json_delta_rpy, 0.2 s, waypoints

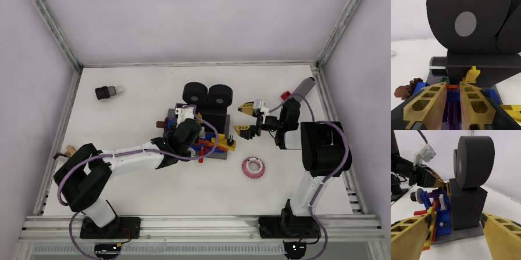R 363 -149 133, 27 96 -9, 96 -28 -5, 79. L 347 38 139, 87 -12 -48, -14 -99 0, 21. Camera -159 -4 966, 49 2 -87, 0 -100 -2

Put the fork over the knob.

{"right": {"position": {"x": -0.1, "y": 0.1, "z": 0.1}, "grip": 0.86}, "left": {"position": {"x": 1.0, "y": -1.8, "z": -1.2}, "rotation": {"roll": 0.2, "pitch": -0.4, "yaw": 0.1}, "grip": 0.00}}
